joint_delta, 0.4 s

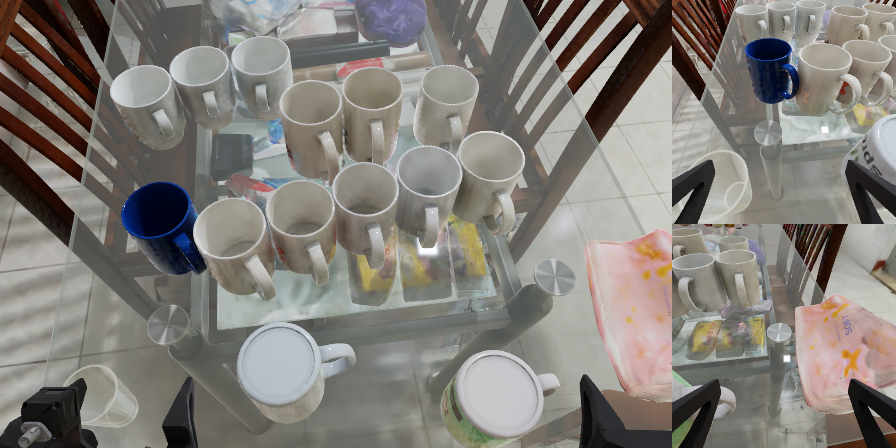R joints 5 5 -2 -104 -4 0 33, 439 -243 108, 92 -3 -40, -2 -100 2, 99. L joints -5 -4 2 107 5 1 -39, 434 230 117, 90 1 -44, 2 -100 0, 99. Camera 333 31 578, 52 2 -85, 1 -100 -2

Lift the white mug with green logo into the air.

R498498502501503499500500 L563497416537523432266500
